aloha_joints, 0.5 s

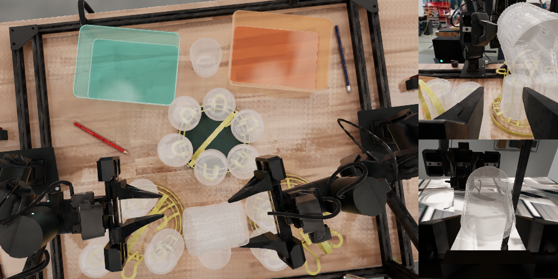R joints 21 86 38 61 12 -7, -121 -32 303, -14 97 19, -99 -12 -7, 71. L joints -17 59 31 23 -22 -2, -84 107 279, -2 -100 -9, -100 2 -2, 29. Camera 0 9 799, 4 -1 -100, -11 -99 1
[-0.300, 1.023, 0.537, 0.398, -0.388, -0.027, 0.37, 0.367, 1.504, 0.658, 1.057, 0.215, -0.117, 0.89]

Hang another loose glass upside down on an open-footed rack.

[-0.328, 1.262, 0.750, 0.178, -0.379, -0.113, 0.38, 0.519, 1.270, 0.678, 0.593, 0.284, -0.131, 0.71]
